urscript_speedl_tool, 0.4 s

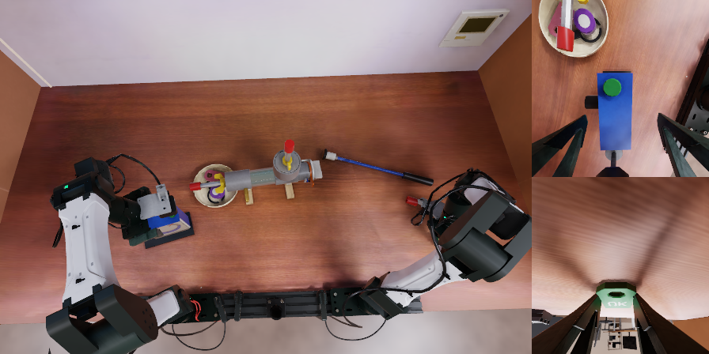R 506 889 132, 17 88 -44, 94 0 35, 35. L -290 752 167, 27 96 5, 32 -5 -95, 82. Camera 903, -1 94 35, 100 1 0

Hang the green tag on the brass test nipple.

speedl(in_tool([-0.004, -0.046, -0.078, 0.03, 0.17, 0.07]), a=5) # right
rq_move(186) # right
speedl(in_tool([0.192, -0.057, -0.082, -0.11, 0.15, -0.86]), a=5) # left
rq_move(23) # left
